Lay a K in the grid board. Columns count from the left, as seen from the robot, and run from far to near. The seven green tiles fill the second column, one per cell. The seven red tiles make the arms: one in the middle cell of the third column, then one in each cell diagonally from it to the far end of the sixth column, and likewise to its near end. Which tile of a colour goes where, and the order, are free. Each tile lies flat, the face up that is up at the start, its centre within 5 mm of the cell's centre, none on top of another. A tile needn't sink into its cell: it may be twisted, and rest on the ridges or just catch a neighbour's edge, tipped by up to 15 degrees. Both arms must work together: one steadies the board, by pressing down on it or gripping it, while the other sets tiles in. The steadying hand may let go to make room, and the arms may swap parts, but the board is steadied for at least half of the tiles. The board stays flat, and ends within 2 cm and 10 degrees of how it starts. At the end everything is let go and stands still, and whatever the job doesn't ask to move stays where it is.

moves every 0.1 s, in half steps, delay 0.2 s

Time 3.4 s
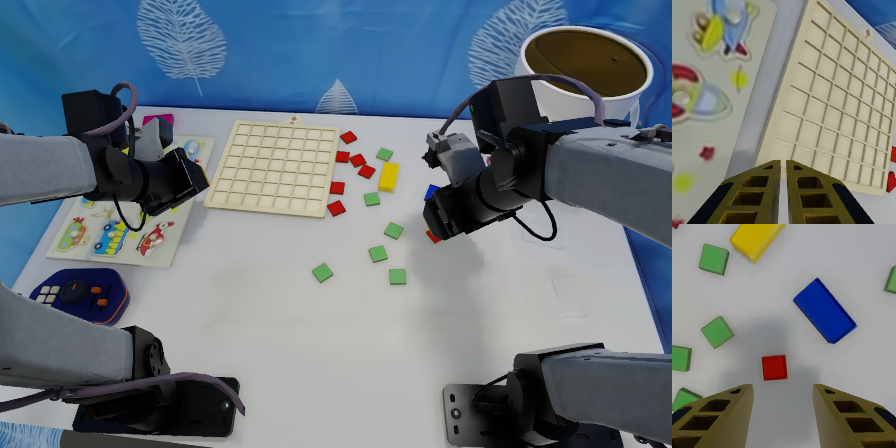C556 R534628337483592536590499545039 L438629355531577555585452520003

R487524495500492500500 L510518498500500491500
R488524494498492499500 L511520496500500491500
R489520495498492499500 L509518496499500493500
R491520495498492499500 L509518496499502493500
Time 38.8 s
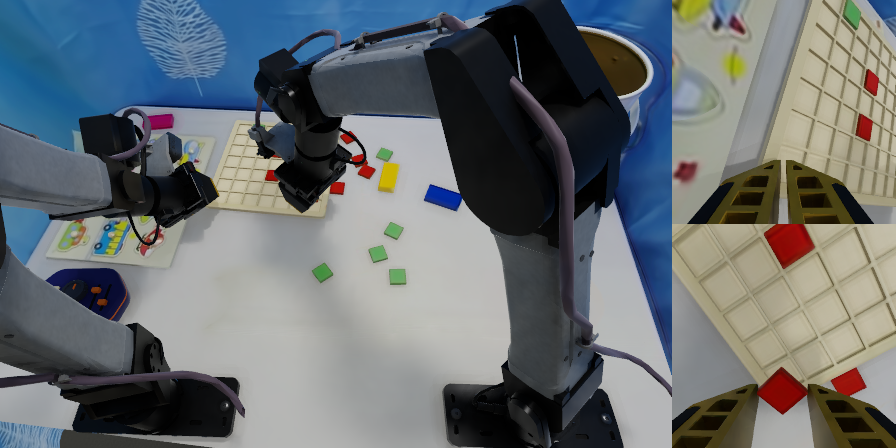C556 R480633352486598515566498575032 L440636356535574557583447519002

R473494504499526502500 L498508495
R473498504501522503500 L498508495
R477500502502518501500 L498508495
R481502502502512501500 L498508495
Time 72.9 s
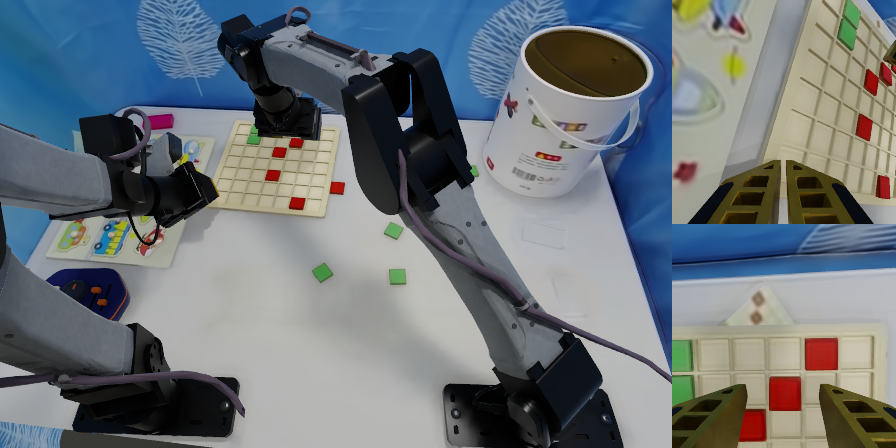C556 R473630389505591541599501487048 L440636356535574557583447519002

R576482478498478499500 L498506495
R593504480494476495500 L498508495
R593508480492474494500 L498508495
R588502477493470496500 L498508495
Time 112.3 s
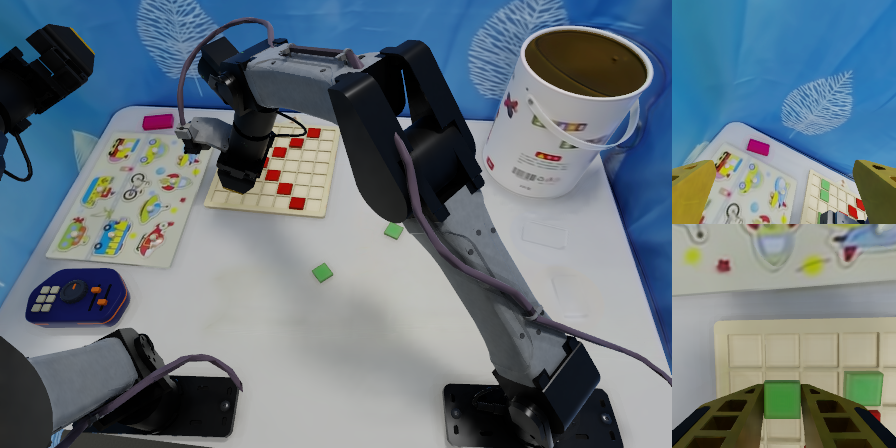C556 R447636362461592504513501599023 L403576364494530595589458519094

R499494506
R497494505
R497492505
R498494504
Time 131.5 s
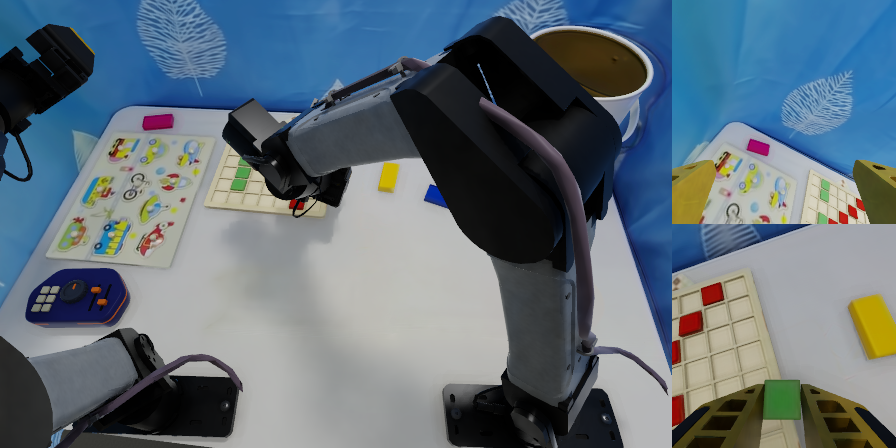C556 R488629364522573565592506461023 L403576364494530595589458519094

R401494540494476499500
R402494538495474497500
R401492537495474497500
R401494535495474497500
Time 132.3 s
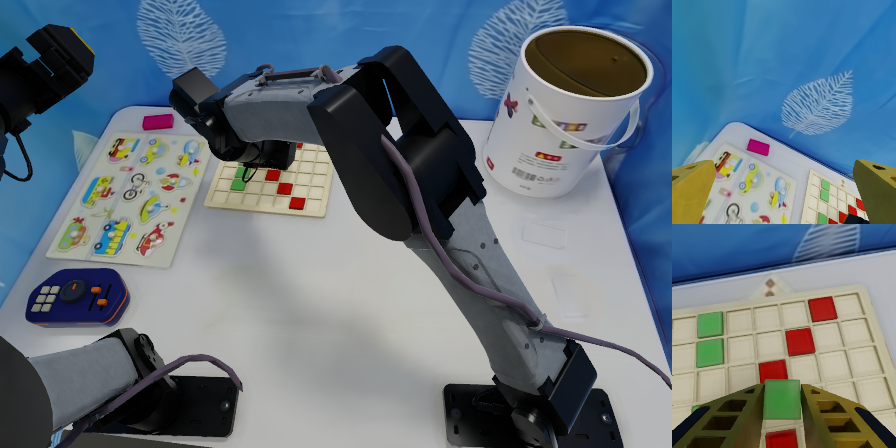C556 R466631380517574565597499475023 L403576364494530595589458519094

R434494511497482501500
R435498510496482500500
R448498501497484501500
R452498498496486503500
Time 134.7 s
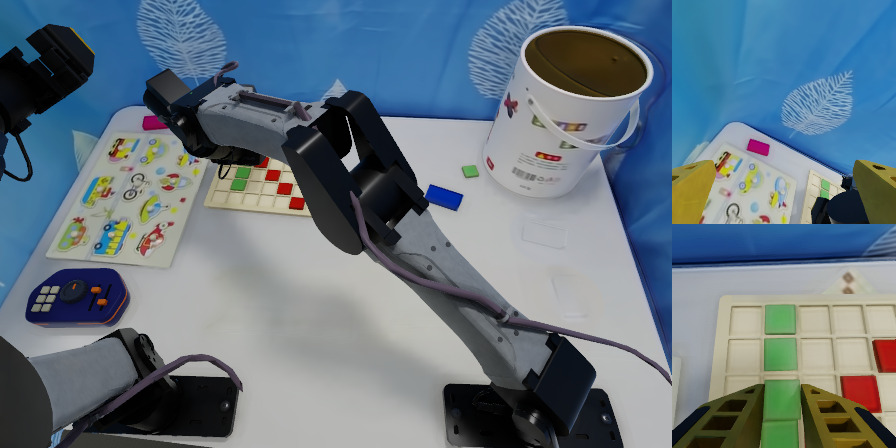C556 R453636384511576564599496487023 L403576364494530595589458519094

R497490505
R500492504
R501494503
R503496504
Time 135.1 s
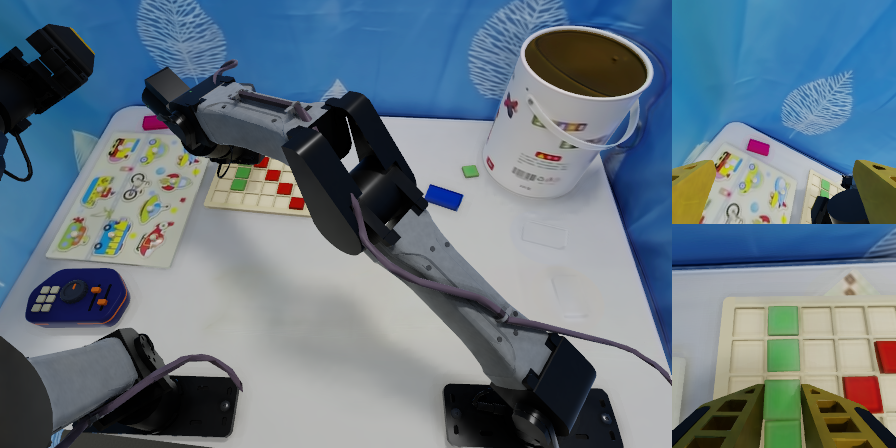C556 R452635384511576564599497487023 L403576364494530595589458519094

R501496503
R501496503
hold
hold
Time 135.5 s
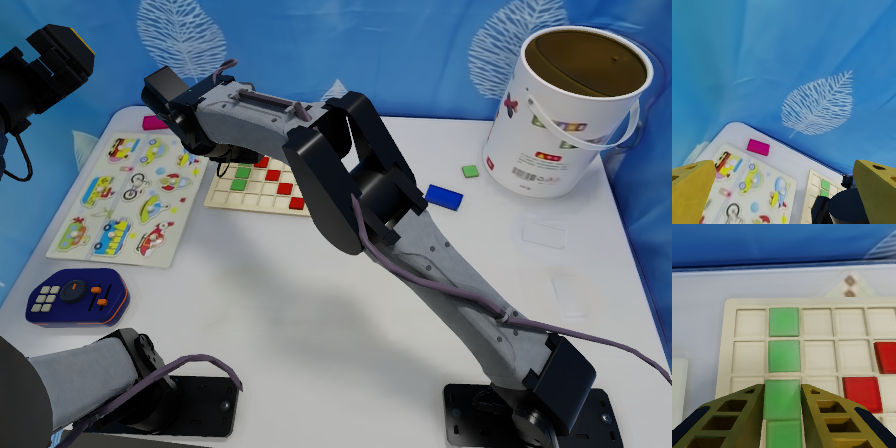C556 R452635384510576565599498487023 L403576364494530595589458519094

hold
R502500501500500500516
R502500501500500500516
R499468502504500504510
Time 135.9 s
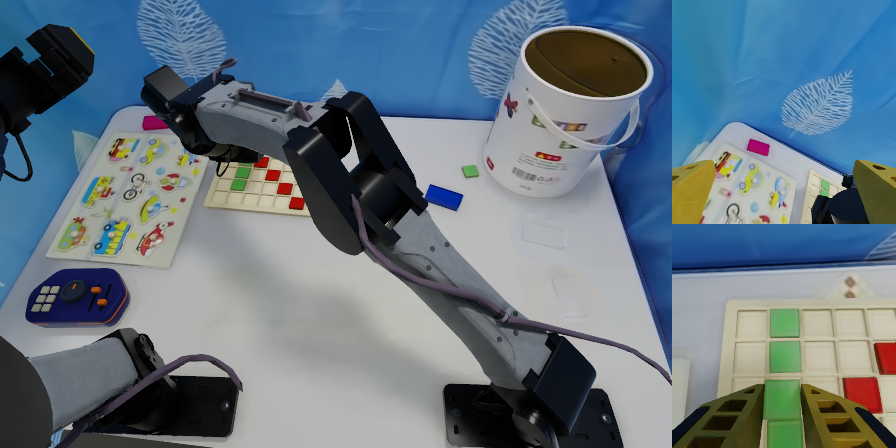C556 R452635384510576565599498487028 L403576364494530595589458519094

R496434503509500509500
R493406505513500513500
R491378509516500517500
R518390505506486519500
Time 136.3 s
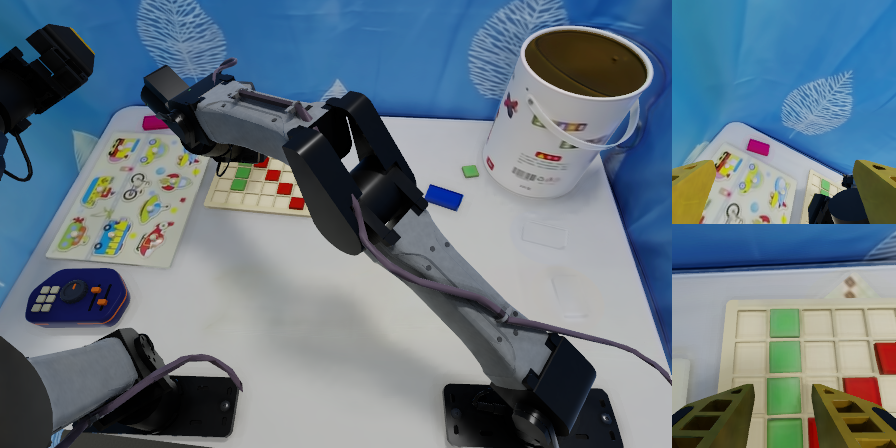C556 R452634385510575565599498487038 L403576364494530595589458519094

R547414499494474517500
R572444487480462508500
R584468489474456503500
R580484484473450500500
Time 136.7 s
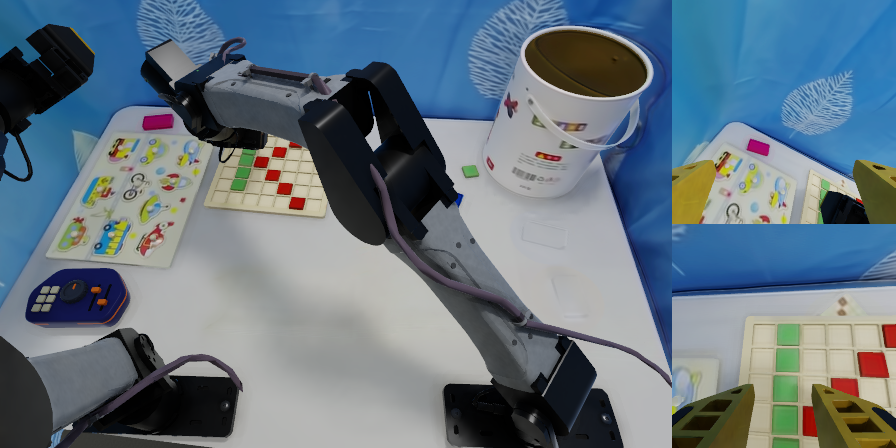C556 R456624384499576564600506494038 L403576364494530595589458519094

R570490477471446499500
R563484473473442500500
R563478473475442501500
R566478471476442499500
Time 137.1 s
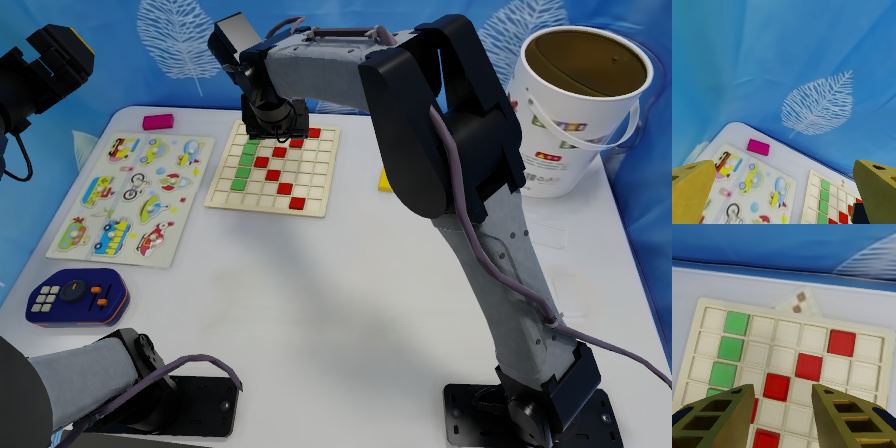C556 R471626384490586549599505513038 L403576364494530595589458519094

R566478471477442497500
R566480471478442495500
R564480474479442496500
R562474480483442498500
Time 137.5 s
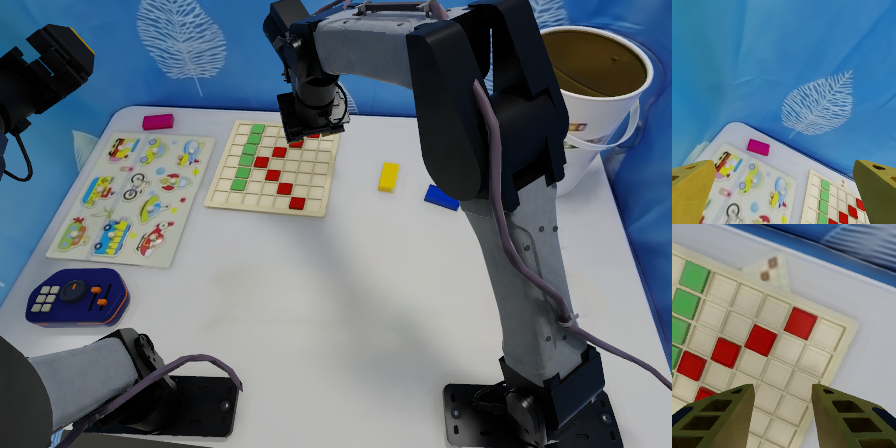C556 R485628380486594530594503534038 L403576364494530595589458519094

R559468489487442498500
R558470496490442497500
R559480494489442495500
R562494493488442492500
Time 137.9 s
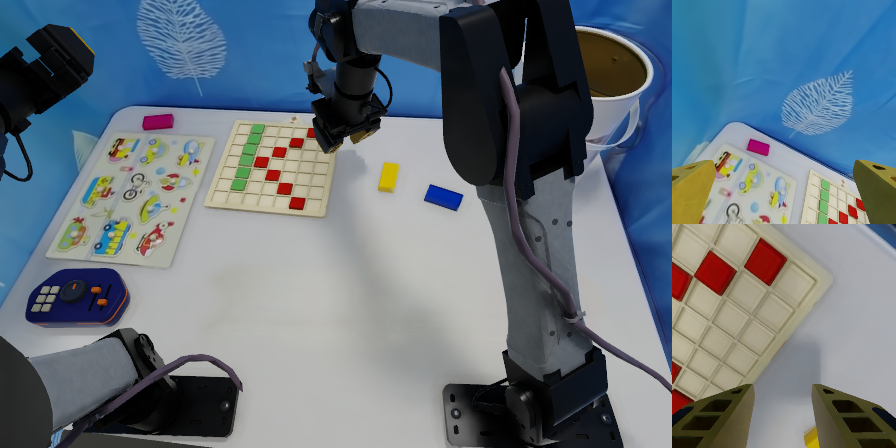C556 R498627376487598512583504555038 L403576364494530595589458519094

R566506493488444489500
R569510492487444487500
R573508492488444483500
R576506496492444480500
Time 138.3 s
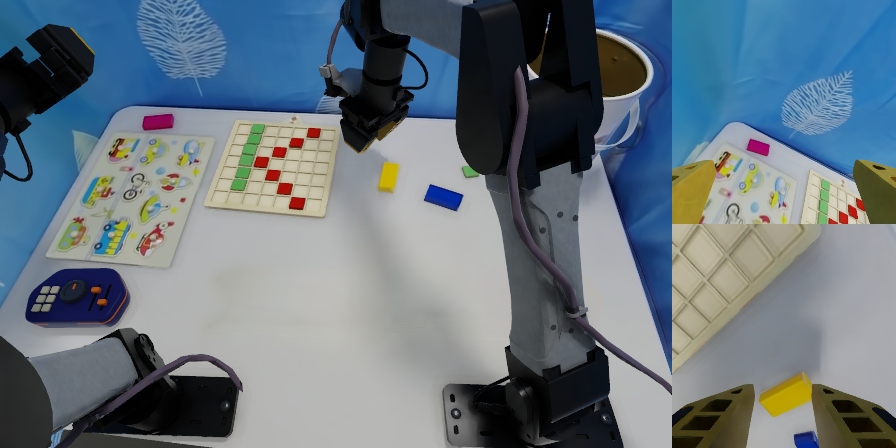C556 R509627374492600499568506573038 L403576364494530595589458519094

R581506496493444479500
R582506497494446477500
R585508496494446477500
R588508490493446474500
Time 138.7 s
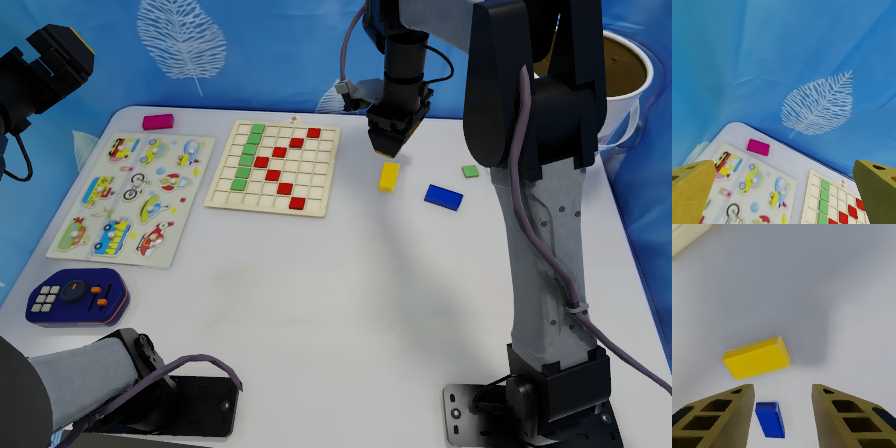C556 R520628372503600493548504588038 L403576364494530595589458519094

R592508482492446471500
R594504478493446470500
R594492482497446471500
R582478488501450476500
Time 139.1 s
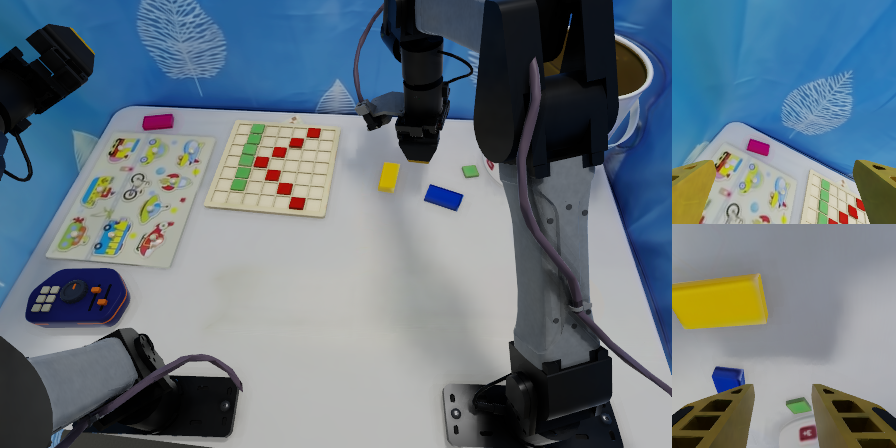C556 R533633370519598490526505597038 L403576364494530595589458519094

R573472492505456478500
R563478491505462480500
R555486488502466483500
R540484487500476487500
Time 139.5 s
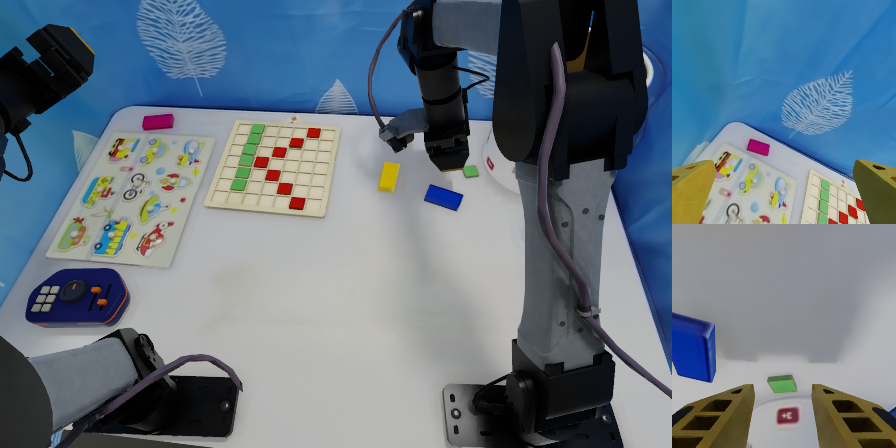C556 R544633370531595497505502600038 L403576364494530595589458519094

R532488489501480489500
R529490492505482491500
R525488490504486493500
R522486488501486494500
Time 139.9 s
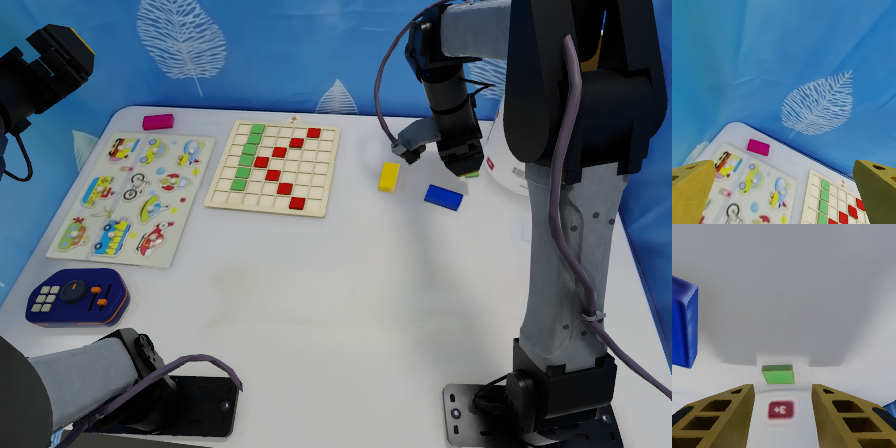C556 R548635369537593500494502600038 L403576364494530595589458519094

R518488491503488495500
R515492492504490496500
R513494491504492497500
R511496492504494497500
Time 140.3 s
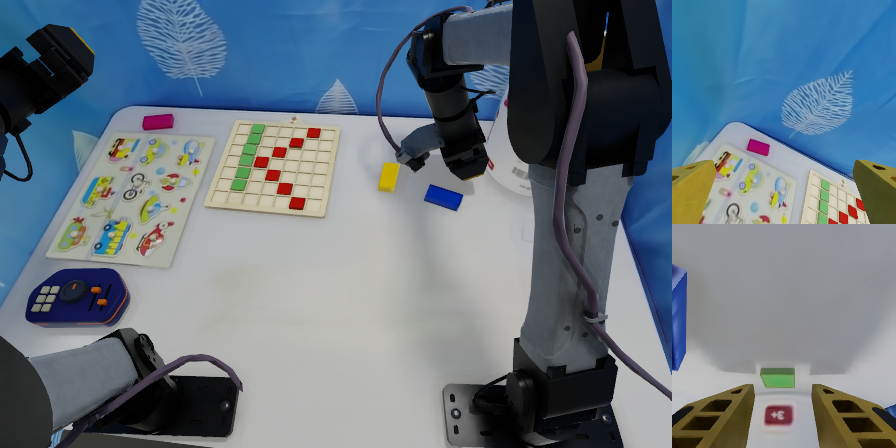C556 R550637369539592502489502599038 L403576364494530595589458519094

R511496492
R509492491
R509488491
R509486491
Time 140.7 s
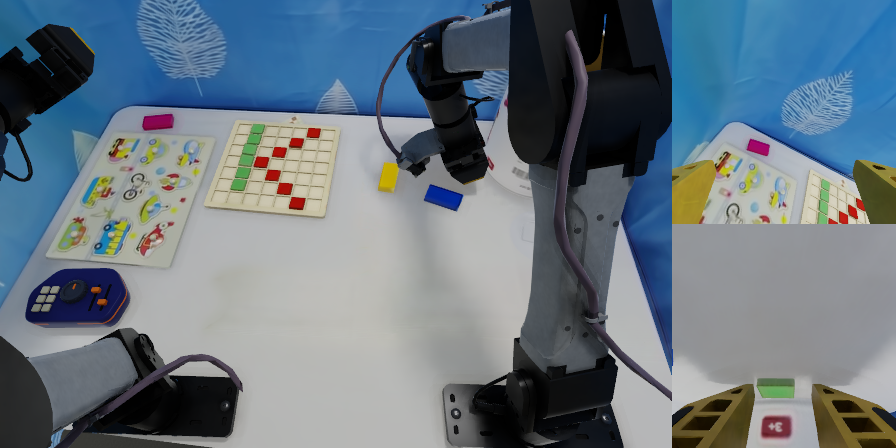C556 R550639369540592504488501599038 L403576364494530595589458519094

R507486490
R507486490
R506486492
R506484496
R505486498
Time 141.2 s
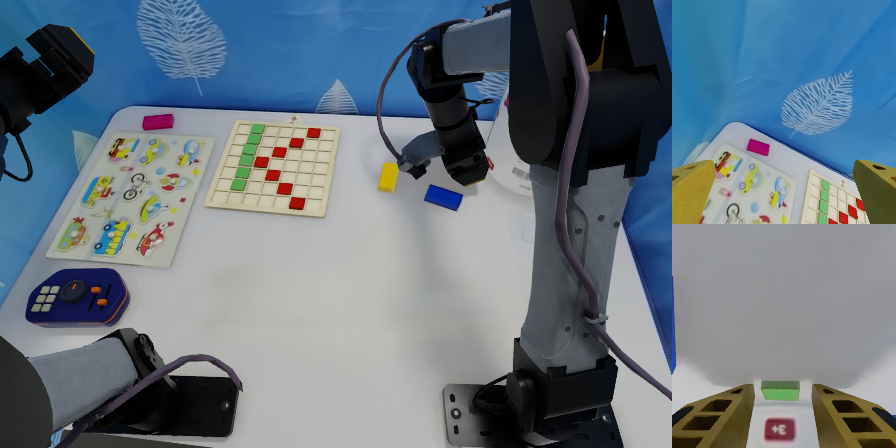C556 R551639368540592504487502599038 L403576364494530595589458519094

R504494497
R503500499
hold
hold
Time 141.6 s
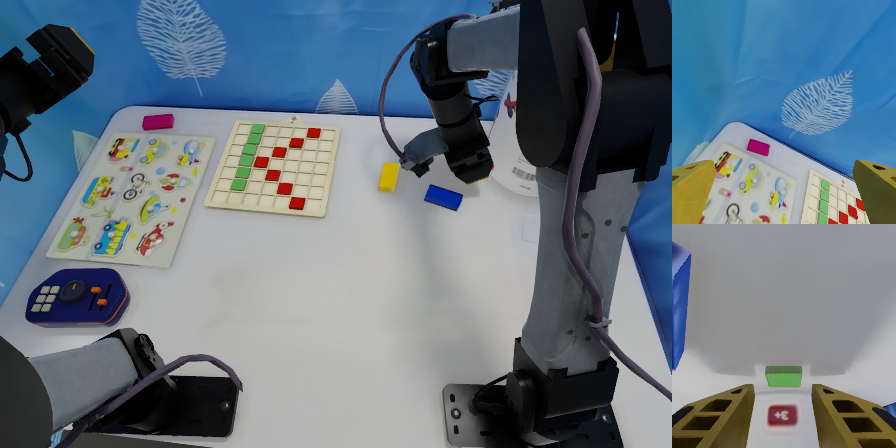C556 R551637368540592505487500599038 L403576364494530595589458519094

hold
R500508500
R500514500
R499520497
R500520496
R500516496
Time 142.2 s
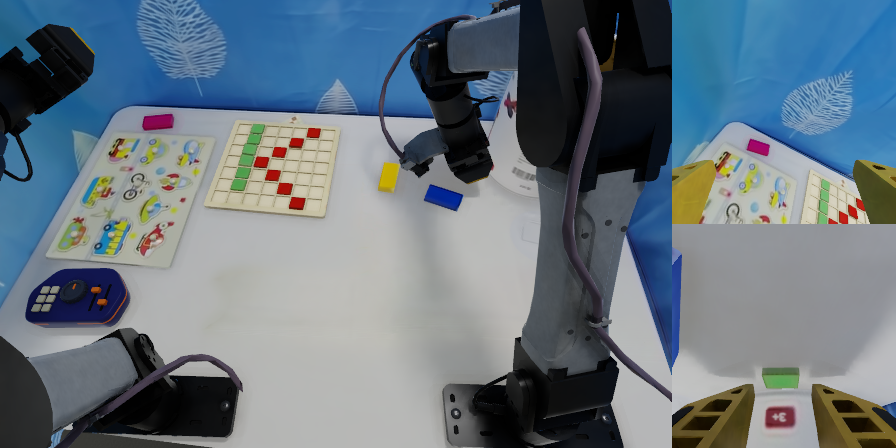C556 R551638369540592506487499599038 L403576364494530595589458519094

R500514496
R500514496
R500514496
R500512496
R499512497
R499512497
R499512497
R501508498
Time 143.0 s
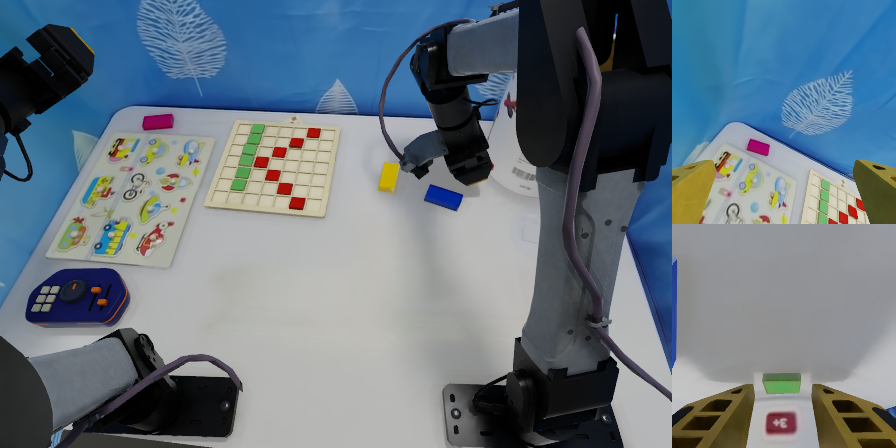C556 R551639368540592506487499599038 L403576364494530595589458519094

hold
hold
hold
R500502500497500501479
R500502500497500501479
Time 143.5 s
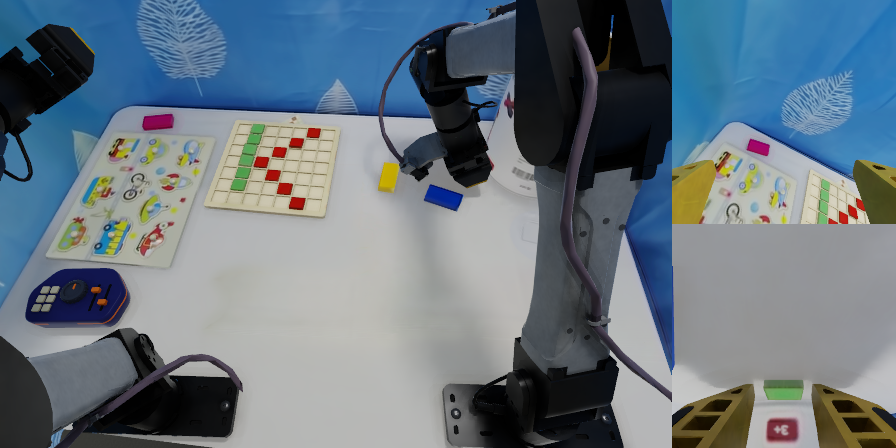C556 R551639368540591505487500599038 L403576364494530595589458519094

R499478502505500503489
R497454505512500504494
R496434512518500505494
R495412522526500506494
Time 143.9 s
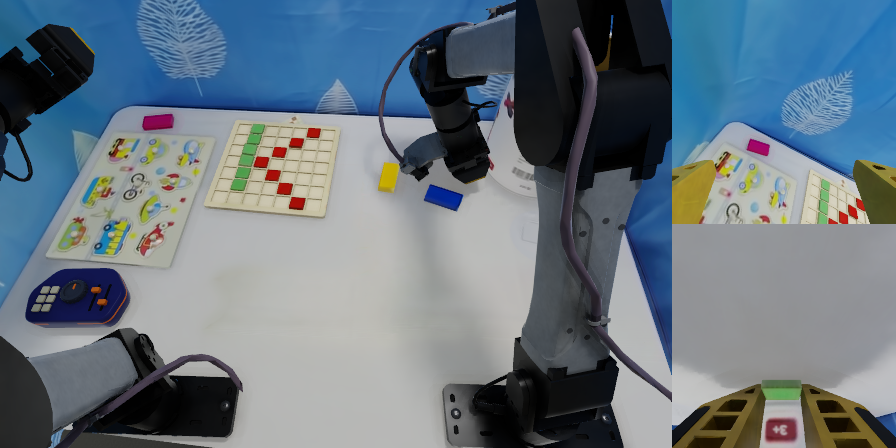C556 R551639368540591506487500599023 L403576364494530595589458519094

R467420517523492507504
R438440507515482505500
R417462496507474504500
R401472492505468503500
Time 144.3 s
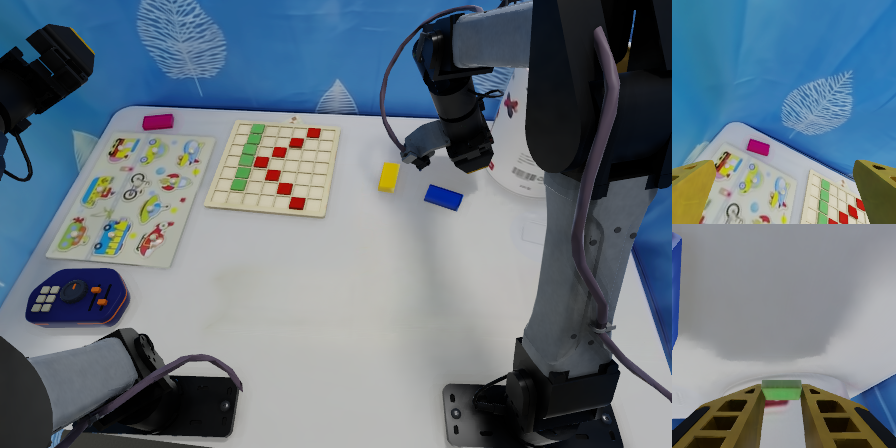C556 R550632370539591513485492599023 L403576364494530595589458519094

R401472488504468502500
R406474486504468502500
R408474487503468504500
R408474487503468504500
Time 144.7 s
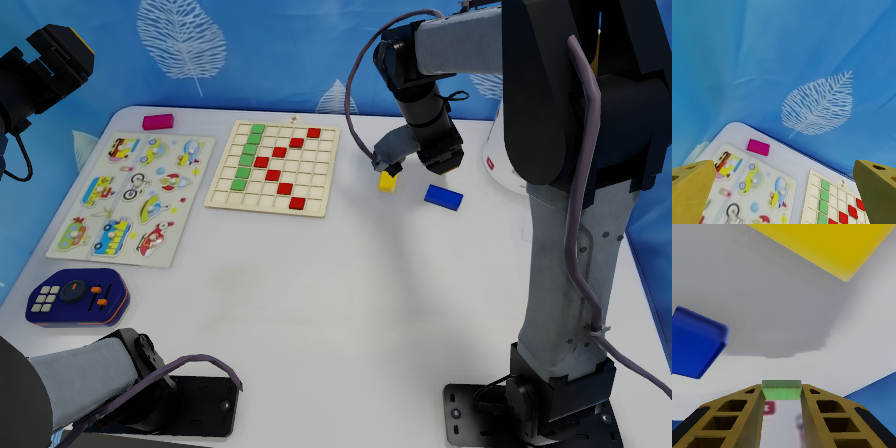C556 R534632369536591518469493595023 L403576364494530595589458519094

R405476488503468504500
R403476489501468503500
R399476492501466503500
R399480496503466504500
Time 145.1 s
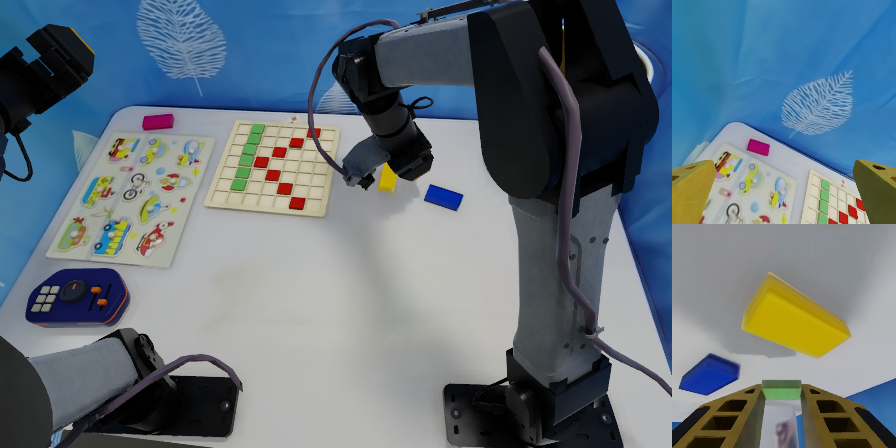C556 R521632365534591523454494589023 L403576364494530595589458519094

R400484494501468503500
R399484492499468502500
R397482491501468503500
R397482491501466503500
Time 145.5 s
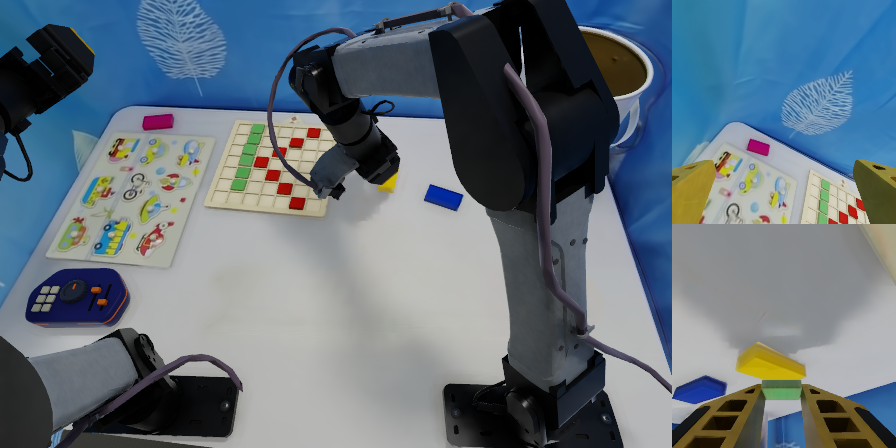C556 R507632364530591527441496580023 L403576364494530595589458519094

R398482489501466503500
R400484490499466502500
R399484487499466502500
R396484488499466502500
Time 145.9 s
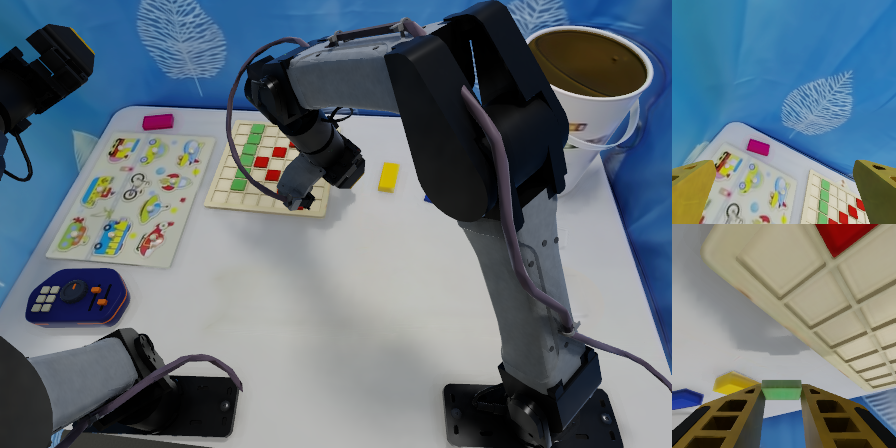C556 R492632362526591531428497569023 L403576364494530595589458519094

R397482486499466502500
R397482486499466502500
R398484484499466502500
R397484482498466504500
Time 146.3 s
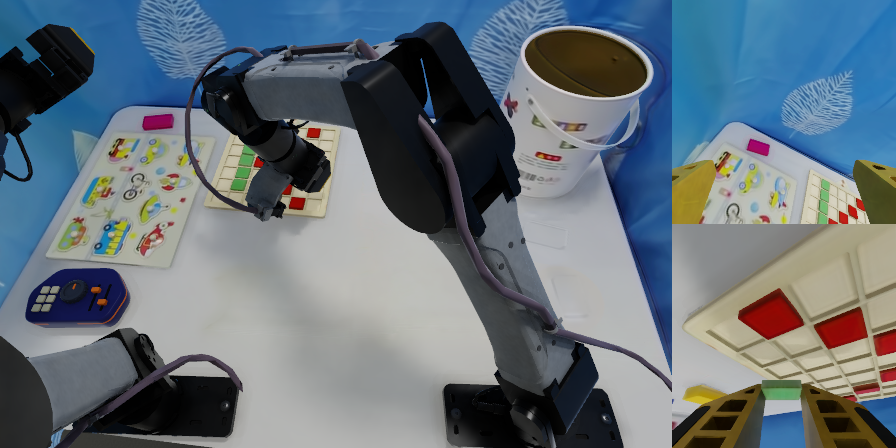C556 R478633360522591534418499557023 L403576364494530595589458519094

R397484482498466504500
R398484480498466504500
R425484485498474504500
R438486485499478502500
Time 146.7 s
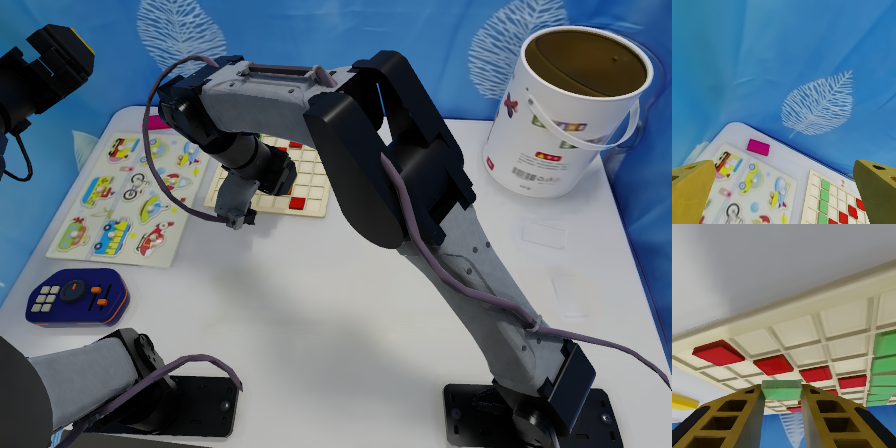C556 R464633359518591537410500544023 L403576364494530595589458519094

R442484486499480502500
R439486487500480504500
R439488483500478504500
R454486484500484504500
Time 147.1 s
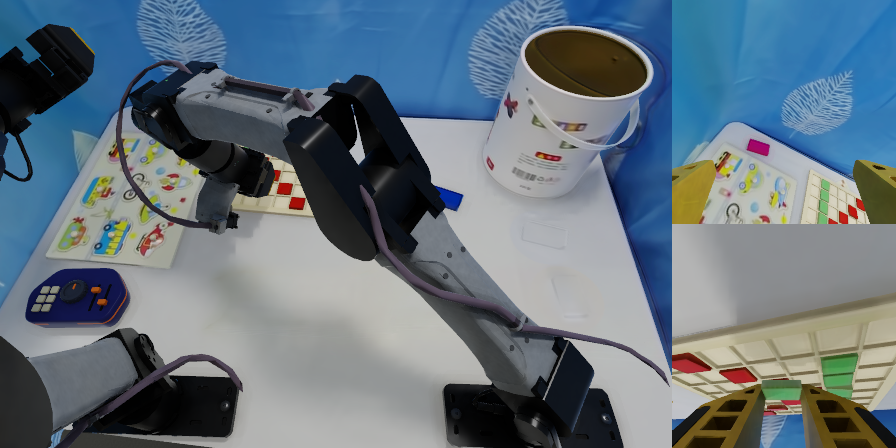C556 R456634358515591538407501536023 L403576364494530595589458519094

R461486485498486504500
R462488486498486504500
R464488486500488504500
R468490484498488504500
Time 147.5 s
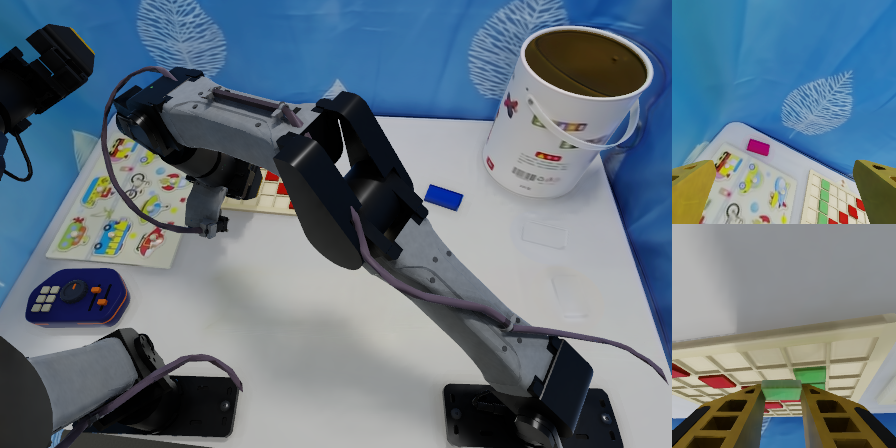C556 R452634357514591538405501530023 L403576364494530595589458519094

R470492485498488504500
R473496486500490504500
R476498486500492504500
R479502485498494504500
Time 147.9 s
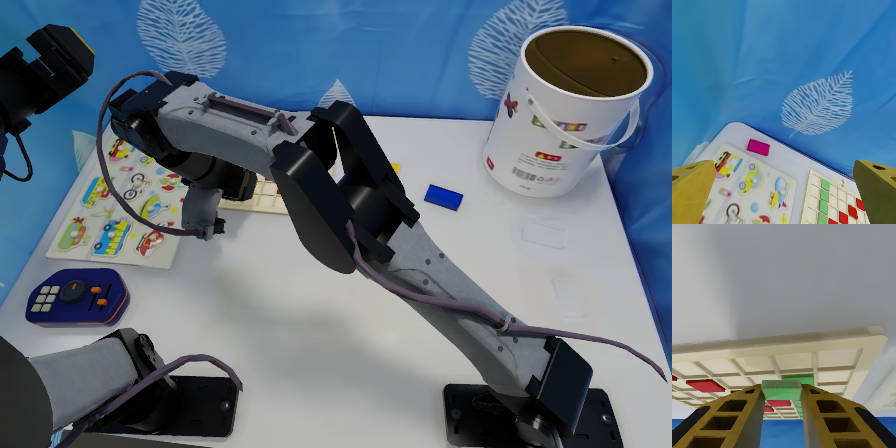C556 R451636357513591538404502527023 L403576364494530595589458519094

R484508483497494501500
R484508483499494502500
R485504486499494502500
R487498482497494501500
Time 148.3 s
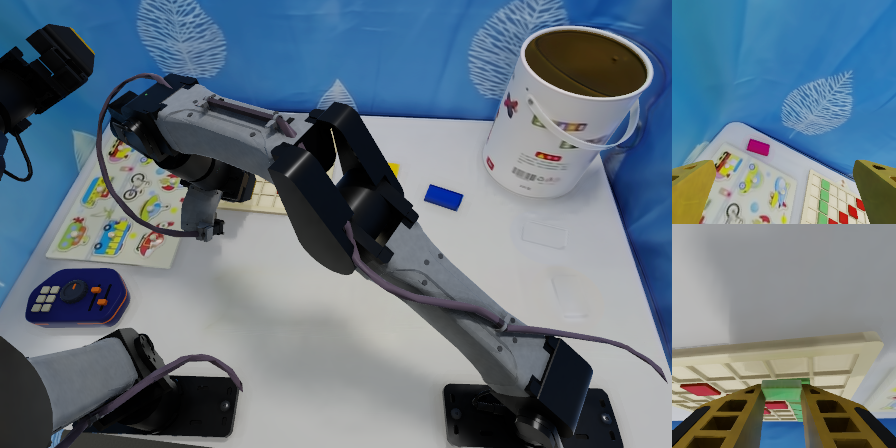C556 R449637357512591539404501527023 L403576364494530595589458519094

R488494483497494501500
R488494485497494501500
R488494483497494501500
R488494485
R488494487
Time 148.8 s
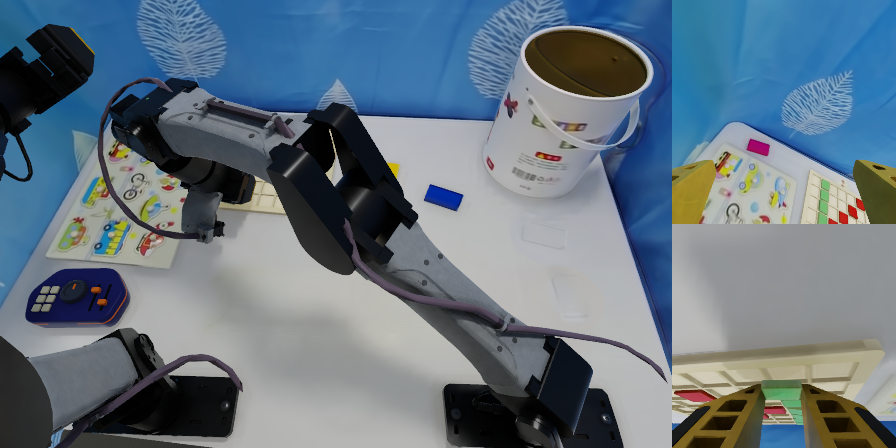C556 R449637357512591539404501526023 L403576364494530595589458519094

R494494495
R497492501
R498492504
R498492504
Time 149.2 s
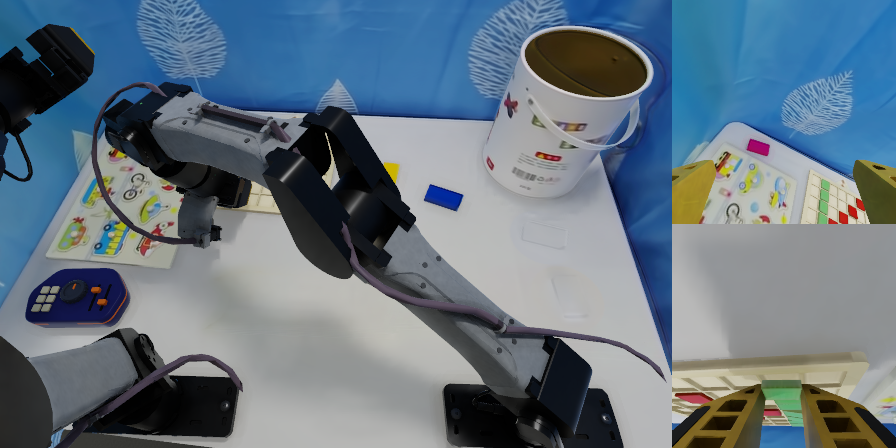C556 R448637355511591539403502524023 L403576364494530595589458519094

R498492504
R499492506
R500494504
R500494504
R501496503
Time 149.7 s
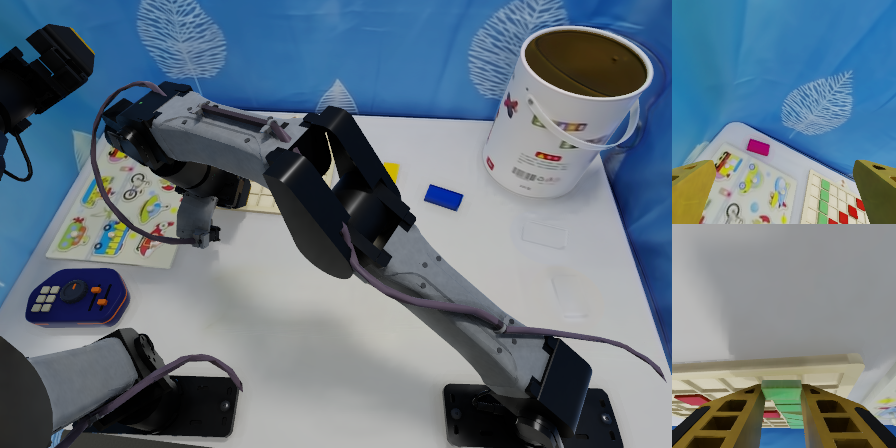C556 R447637355510592538403501524023 L403576364494530595589458519094

R501496503
R501496503
R501496503
R501496503
R501496503
R501498503
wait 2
R501498503502502501515
R501496503502500501515
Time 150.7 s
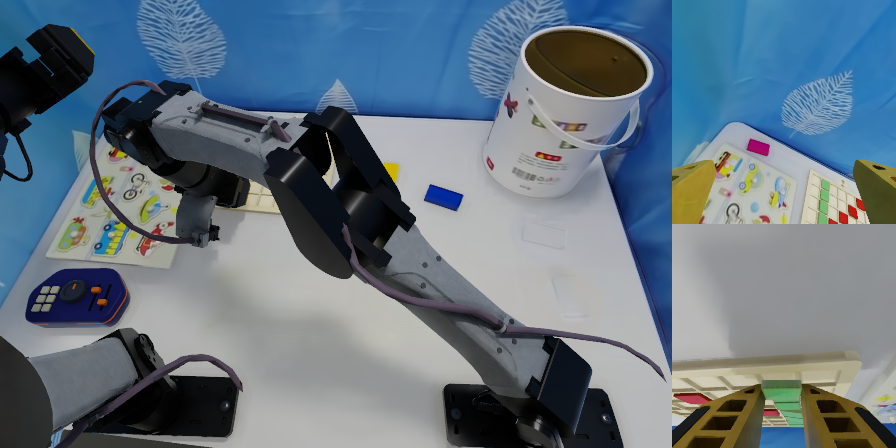C556 R447637355510592538403501524023 L403576364494530595589458519094

R501468503504500504510
R499442502506500510500
R499418502509500513500
R499400502510500516500
